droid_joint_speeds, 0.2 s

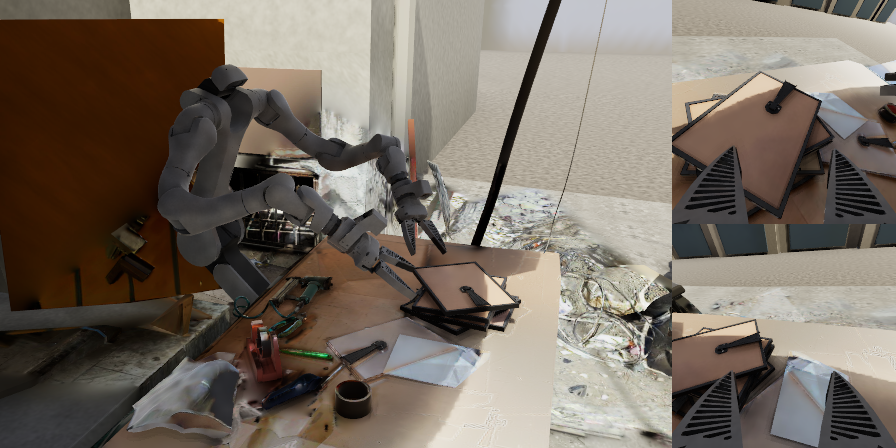R joints -56 -55 -4 -105 68 -56 -5, 677 -310 200, 76 25 -60, 25 -96 -10, 120. L joints 32 29 32 -96 -63 65 7, 660 -8 162, 52 -54 -66, -57 -80 21, 118. Camera 972 -1663 854, -32 88 -34, 94 34 0

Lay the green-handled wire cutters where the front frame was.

[-0.35, -0.21, 0.25, -0.13, -0.04, 0.14, 0.16, 0.01, -0.12, 0.11, 0.28, -0.09, -0.13, -0.05, -0.04, 0.02]
